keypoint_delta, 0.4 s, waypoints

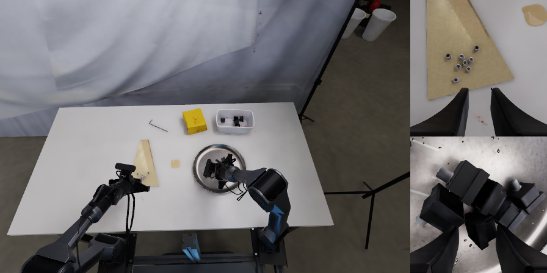R 100 1002 432, 17 90 40, 30 -44 85, 36. L -295 907 344, 10 85 52, 98 0 -19, 20. Camera 1026, 0 85 53, 100 0 0

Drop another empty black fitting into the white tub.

R496500501500498504498502496 L500500500505500499496500501
